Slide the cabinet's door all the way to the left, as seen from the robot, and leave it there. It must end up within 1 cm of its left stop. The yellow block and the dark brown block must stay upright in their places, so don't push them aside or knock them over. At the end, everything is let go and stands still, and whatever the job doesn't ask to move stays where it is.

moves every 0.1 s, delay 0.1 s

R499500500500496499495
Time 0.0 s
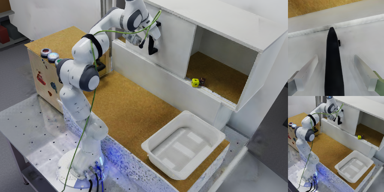C541 R529712619538586534560504420080e440696505

R498500500499493498495
R498500500499489497490
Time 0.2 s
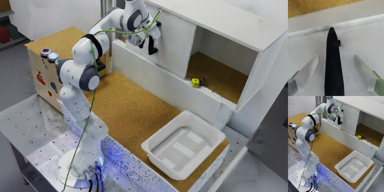C541 R529712619538586534561503421076e440696505

R497500500500487497490
R497500499500486497490
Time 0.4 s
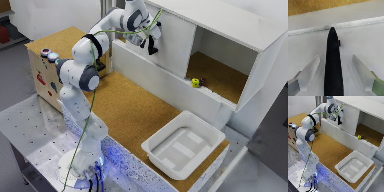C541 R529712619538586534564502423070e440696505

R497500498501486497490
R496500498501489497490
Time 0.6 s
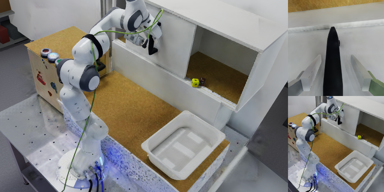C541 R529712620537586535569501427063e440696504

R495500499502493498490
R490500503502495499490
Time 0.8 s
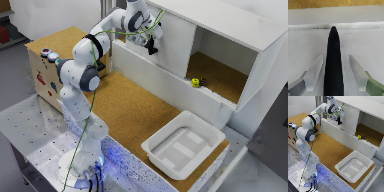C541 R529712620536586537572500431054e440696504

R487500506502497499490
R479499513502497499490
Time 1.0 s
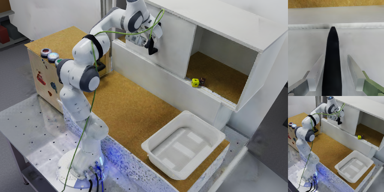C541 R528712620536586537573500431049e440696504

R472499520502498499490
R463499528502498499490
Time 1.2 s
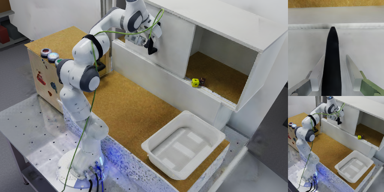C541 R527712621535586537573499432042e440696504

R457499534502499499490
R456499535502499500490
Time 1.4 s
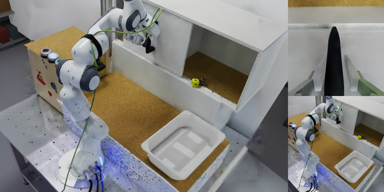C541 R523712624535585538574499433035e439696504

R460499532501500500490
R468498527501500500490
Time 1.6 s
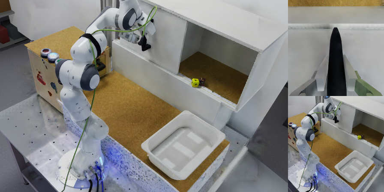C541 R517712629536585539574499433030e439696505

R474498522501500501495
R478499519501500501495
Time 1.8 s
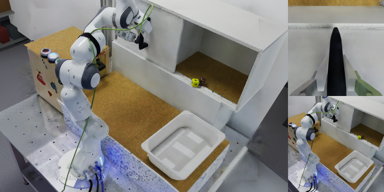C541 R514712632536585539574499433030e439696506

R480499517500500501495
R481499516500500501505
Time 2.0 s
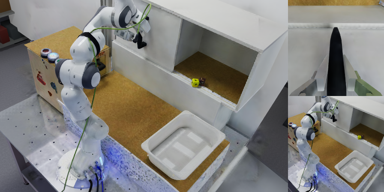C541 R511712634536585539574499433030e439696507

R482499515
R483499514
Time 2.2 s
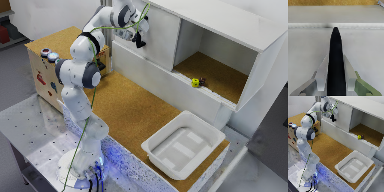C541 R510712636537585539574499433030e439696507

R484499513
R484499513
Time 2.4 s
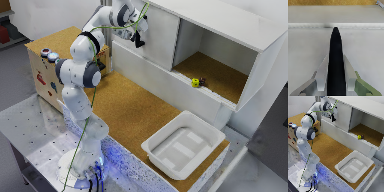C541 R509712637537585539574499433030e439696507

R485499512
R485499512
